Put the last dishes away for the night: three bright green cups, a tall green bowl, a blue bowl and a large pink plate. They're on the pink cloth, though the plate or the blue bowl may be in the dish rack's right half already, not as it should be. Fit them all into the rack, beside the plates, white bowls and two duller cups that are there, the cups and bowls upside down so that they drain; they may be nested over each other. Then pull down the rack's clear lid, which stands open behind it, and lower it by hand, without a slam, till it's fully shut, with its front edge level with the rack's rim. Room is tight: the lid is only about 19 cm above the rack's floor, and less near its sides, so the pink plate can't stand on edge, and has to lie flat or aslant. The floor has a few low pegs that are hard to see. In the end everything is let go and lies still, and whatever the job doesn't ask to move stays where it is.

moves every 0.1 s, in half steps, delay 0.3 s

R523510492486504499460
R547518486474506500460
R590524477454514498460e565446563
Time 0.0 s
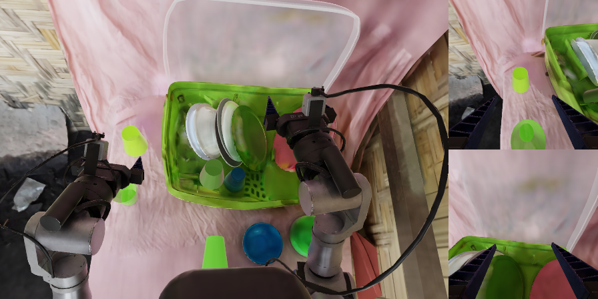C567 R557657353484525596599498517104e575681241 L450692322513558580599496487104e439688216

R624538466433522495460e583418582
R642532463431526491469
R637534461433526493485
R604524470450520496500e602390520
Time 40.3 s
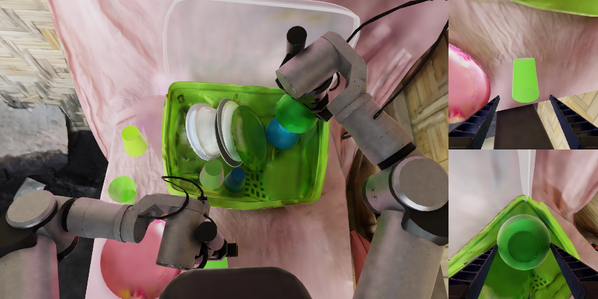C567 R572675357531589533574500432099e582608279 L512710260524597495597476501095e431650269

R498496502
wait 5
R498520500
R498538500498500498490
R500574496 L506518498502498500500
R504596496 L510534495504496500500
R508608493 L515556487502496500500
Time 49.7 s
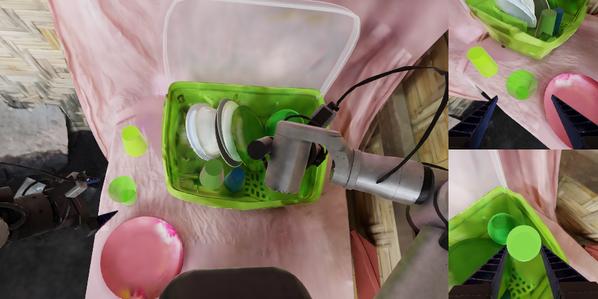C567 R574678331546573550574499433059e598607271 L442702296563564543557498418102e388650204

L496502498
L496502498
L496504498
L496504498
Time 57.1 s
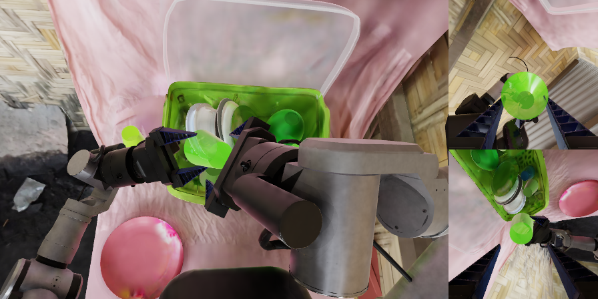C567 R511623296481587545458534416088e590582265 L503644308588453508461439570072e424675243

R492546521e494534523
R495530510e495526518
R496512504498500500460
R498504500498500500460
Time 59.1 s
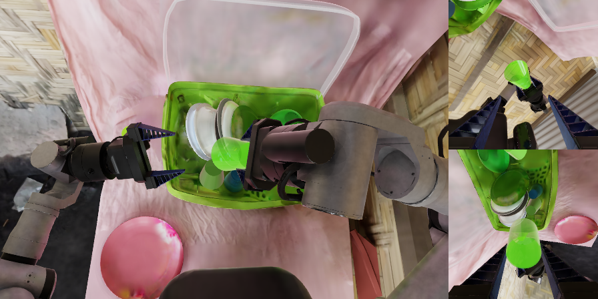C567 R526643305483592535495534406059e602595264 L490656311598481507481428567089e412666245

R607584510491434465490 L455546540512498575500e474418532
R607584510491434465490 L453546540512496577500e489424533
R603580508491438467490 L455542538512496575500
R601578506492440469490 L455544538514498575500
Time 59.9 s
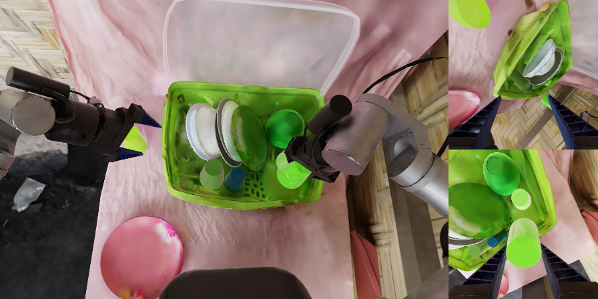C567 R567675310505598518586505448059e612606258 L470678328560577519557441557089e401634257

L457568536510498573500
L459570535509498569500e582518548
L466556525506498552500e567524533
L479538516503498532500
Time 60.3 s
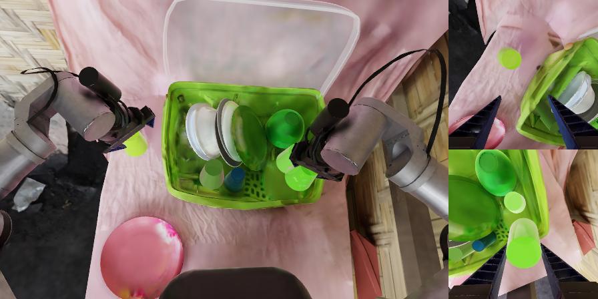C567 R571678310508598517590500456059e613608257 L460692336510595528579475556089e411628267

L485516511501496516500
L496506502
L496498502
hold
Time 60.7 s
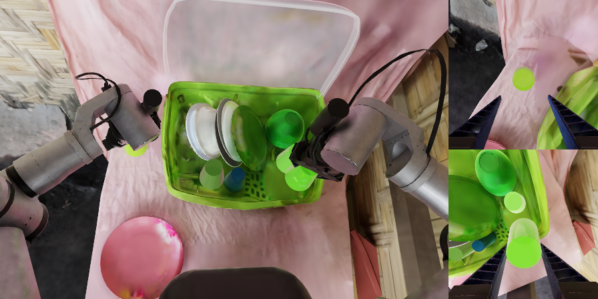C567 R571678310508598517590500456059e613608257 L454702340479593532583499556089e423631273

hold
R500518498502500502490
R502534496
R502566494502500502490 L496514504
R500588496 L495528508
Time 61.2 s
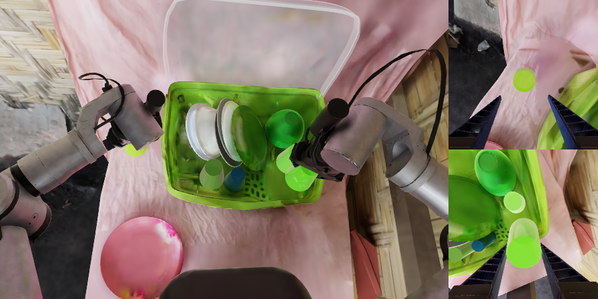C567 R571679310508598518590500456059e613608257 L454702341478592532582500557089e424631273

R499596492 L489550513
R498590494 L485562517
R498570496 L483558513
R500552498 L485546511
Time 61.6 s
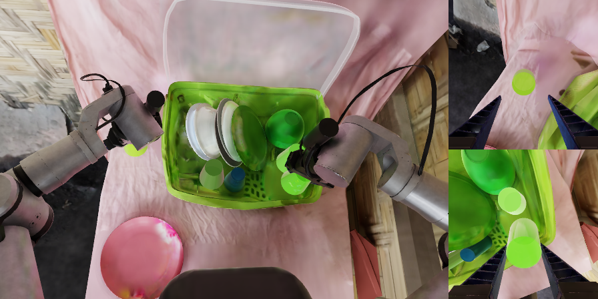C567 R572693309508598520590502456059e614612257 L453705342478592532582500557089e425633273

R500528502 L491530509
R500516500e502518498 L494520504
R498506502502502500515e502514498 L498508502500500500460
R498500502502500500515 L498504498500500500460
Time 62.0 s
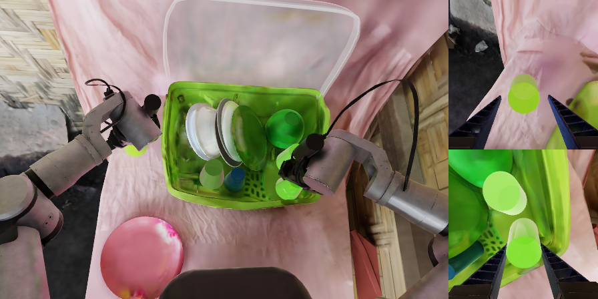C567 R572706309508598519590501457059e614618258 L451715345478592532582500557089e427637273

R498498502502500500512 L500502498500500500467
L498504498500500500485
L498504498500500500485
L498502498500500500485
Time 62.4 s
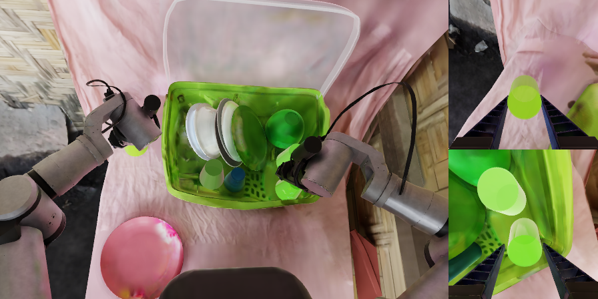C567 R572707309508598519590501456072e614620258 L451717346478592532582500557058e428638274

hold
hold
hold
hold
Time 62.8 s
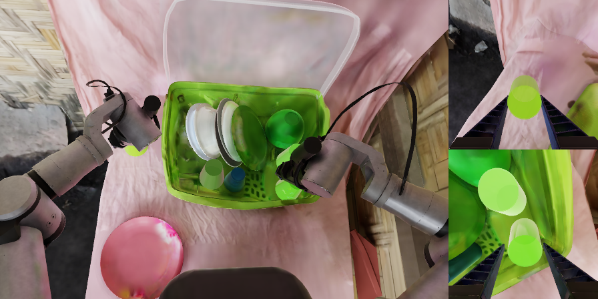C567 R572707309508598520590501456073e614620258 L451717346478592532582500557058e428638273

R500490498 L498490498
R498480498 L500478498
R494452502500500504500 L506444494500508502490
R488428505502502506500 L513412491500516502490
R474410530511506515460 L524388478500530506490
R460404549516510525460 L533378463499540508490
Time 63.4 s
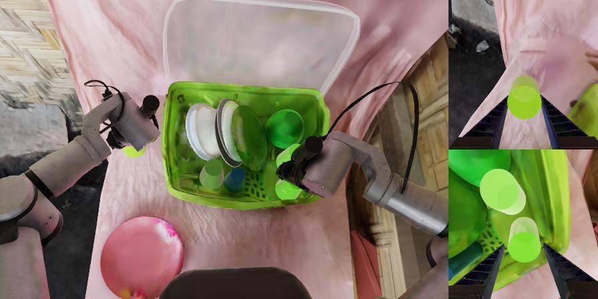C567 R571704308508598519590502456073e614619257 L450715344477592531582501557058e426636273

R452400572521514532461 L550378452499548510490
R446400582521516536481 L560380449501550510490
R447400586523516540492 L578392444501552510490
R447400586523518540500e500504502 L586402445501550508490
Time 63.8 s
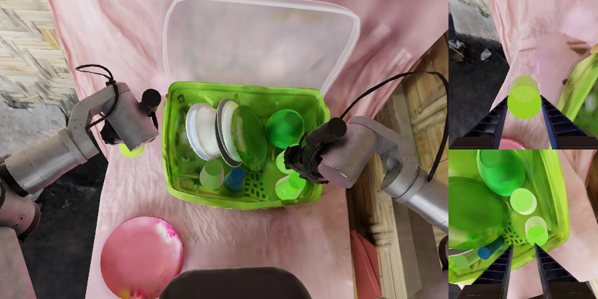C567 R565687314496596526586517452034e616613255 L454694337479592533592507538058e421626273

R448402584523518538500e496510506 L600420444502550506490
R446404582521516540500 L612432445502550506490
R448402582521516540500 L622452444502548504490e557450516
R448402582521518540500 L628464450504544500490e563450515
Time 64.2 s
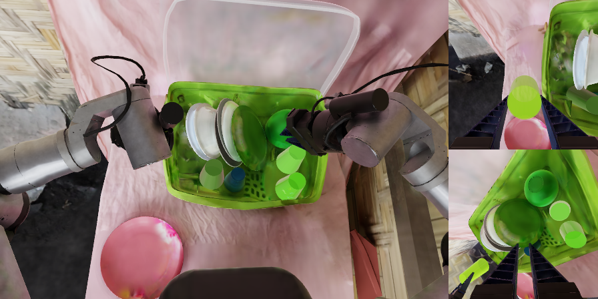C567 R554667331474587543571547447021e615611255 L468675325486591538599514504058e422616273

R446398580523518540500 L629480458502540500490
R448400582523516540500 L633492461500538498490
R446400580521516540500 L634504469500532494490
R448400580521516538500 L632512476500530494490e587496505
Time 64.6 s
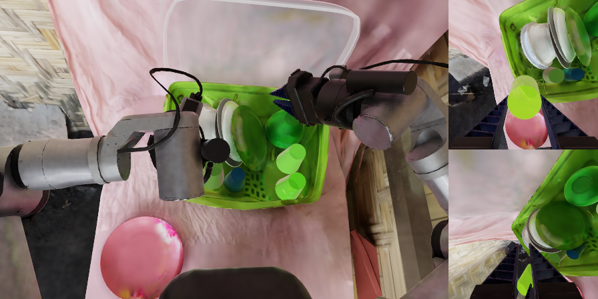C567 R543648348458569559547572449021e613613258 L493667314497591541595516472058e433609276

R448402578521514536500e461528539 L633522483497526492490e588502501
R452408574521514536500e457530541 L632526490495524490490
R464432555514512529500 L624530500493520491490
R477456536509508517500 L619532509493516489490
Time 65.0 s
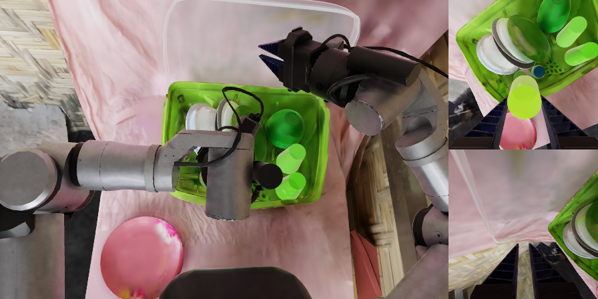C567 R533628364449545573518589458021e608615264 L520670308510592539586512451058e450610279

R487474517507504509500e487504509 L569518509497508492490e550530492
R496492504 L539510507498504496490
Re500500500 L522502502e518514497
Re498500502 L514498501e510514497
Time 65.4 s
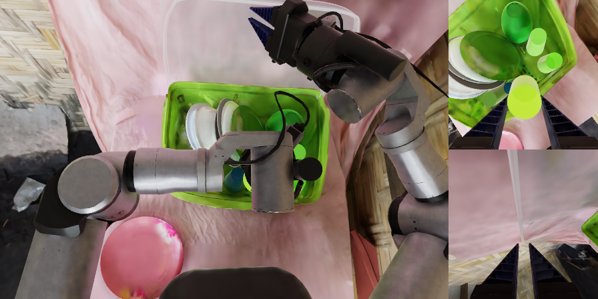C567 R526615374449529581499594466021e602619269 L543677307521592533579503439058e466614277

L522502504500504496490
L524502500
L512498499
L504494500
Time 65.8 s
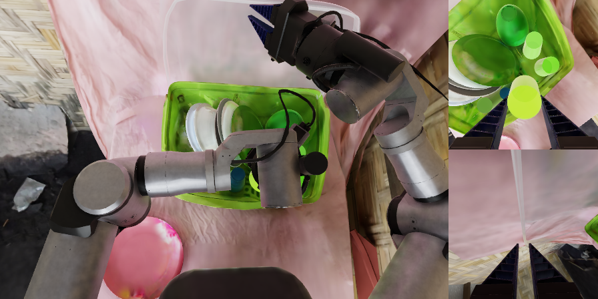C567 R526615375449528581498594467021e602619269 L547678308523592531578502438058e470618277

L504494500
L504494500
L506494500
L504496500
L502496500
hold
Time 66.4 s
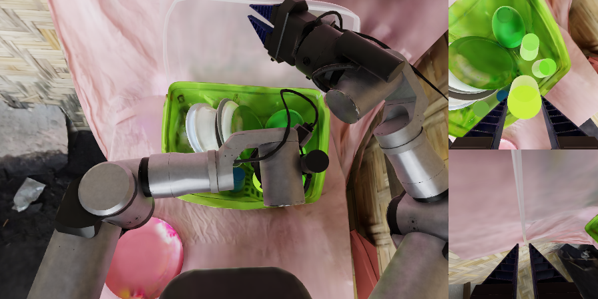C567 R526615375449528581498594467021e602619269 L549679308524592530578500437058e471619276

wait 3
L502518500
L502534502
L500570498
L498592500500498500490
L496600496
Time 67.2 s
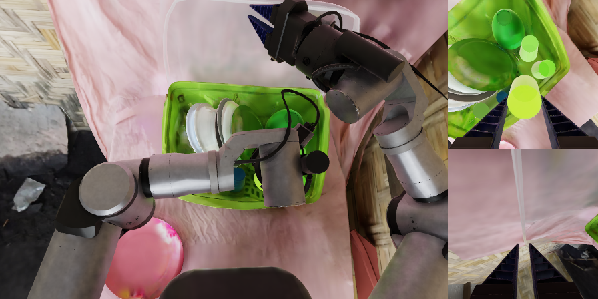C567 R526615375449528581498594467021e602620269 L550680309525592531577500436058e471620276

L498596494
L498576496
L496558498
L498534498e502502500
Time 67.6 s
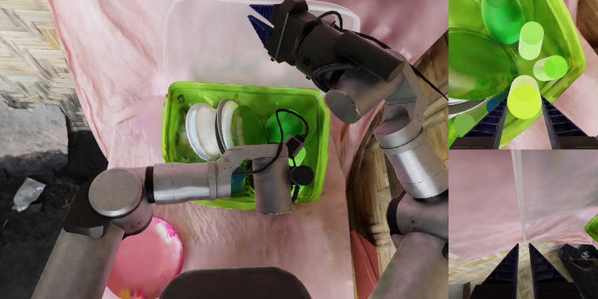C567 R526615375449528581498594467021e602620269 L550696309525591532577501437058e471628276

L498520496e502492500
L496508500500500502515
L496504502500498500515
L498502502500498500511
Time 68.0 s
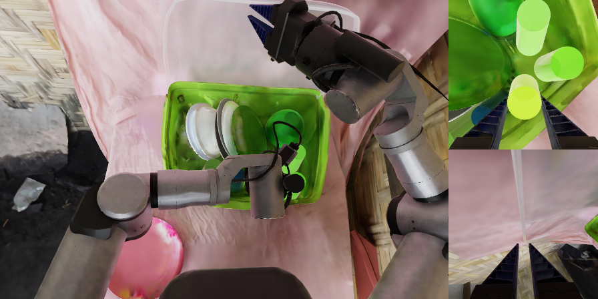C567 R526615375449528581498594467021e602620269 L550706308525592531577500437058e471632275

hold
hold
hold
hold
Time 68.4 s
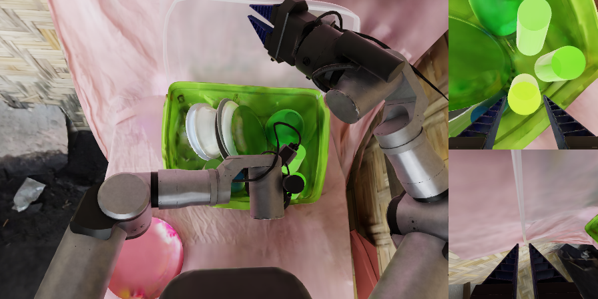C567 R526615375449528581498594467021e602620269 L550706309525592531578500437071e471631275

hold
L498492498
L496482496
L485458489
L477438484498500496500
L448440476489502491460
L420452472483502487460
